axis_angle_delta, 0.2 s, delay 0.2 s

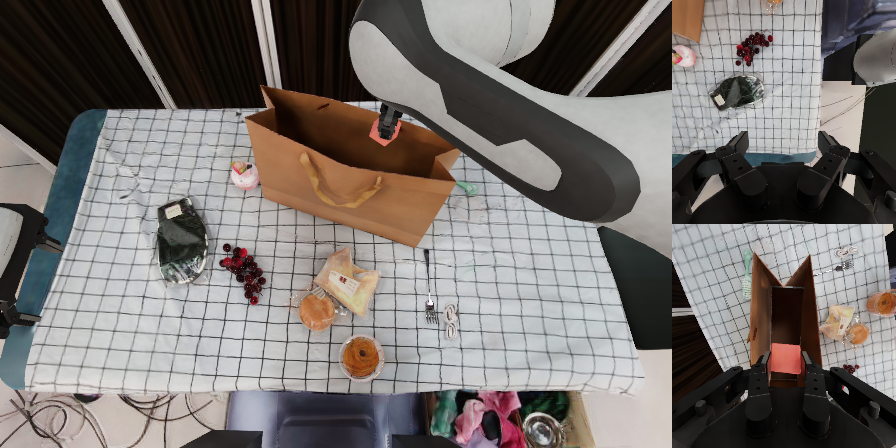R 613 -78 345, -1 0 -100, -96 27 1, 35. L 329 385 353, -1 1 -100, -100 1 1, 85. Camera 234 11 840, 37 -1 -93, 3 -100 3

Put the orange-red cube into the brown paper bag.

right position: -0.1 -0.4 0.2; rotation: -0.92 -0.34 -0.21 0.7; gripper: 0.0
left position: 0.0 0.0 0.0; rotation: -0.39 0.28 -0.88 0.1
